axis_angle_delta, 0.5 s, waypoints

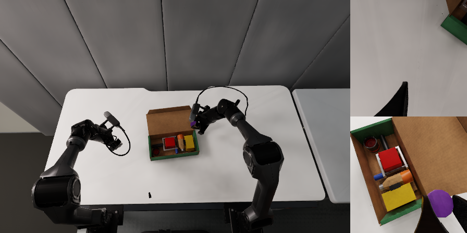R 413 -97 134, 14 50 -85, 96 -28 -1, 34. L 325 271 151, 24 -23 -94, -69 -73 0, 76. Camera -46 5 1025, 49 -1 -87, 0 -100 1

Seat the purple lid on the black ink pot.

right position: -8.6 14.4 -4.2; rotation: 0.22 -0.01 0.98 40.2; gripper: 2.3
left position: 0.0 0.0 0.0; rotation: 0.24 0.92 -0.31 0.1; gripper: 7.6
